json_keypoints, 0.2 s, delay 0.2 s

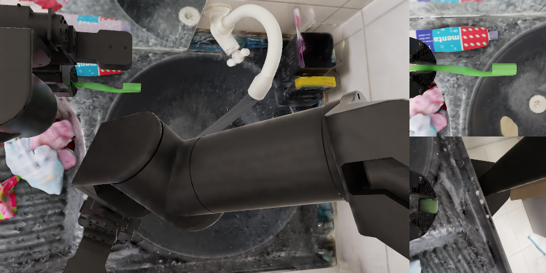R 200 37 59, -33 11 -94, 38 93 -2, 20. L 476 105 51, 0 -7 -100, -100 2 0, 9. Camera 286 -5 726, 12 -21 -97, -4 -98 20
{"right": {"points": [240.0, 23.9, 171.7, 192.7, 18.5, 59.7, 208.0, 56.0, 58.7]}, "left": {"points": [475.4, 112.5, 170.2, 461.6, 104.8, 50.4, 490.1, 104.2, 50.6]}}

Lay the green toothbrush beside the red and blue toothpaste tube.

{"right": {"points": [238.1, 25.1, 148.8, 193.7, 29.8, 37.0, 201.3, 48.3, 36.5]}, "left": {"points": [482.7, 113.4, 149.5, 473.2, 109.7, 29.5, 493.2, 109.5, 29.6]}}
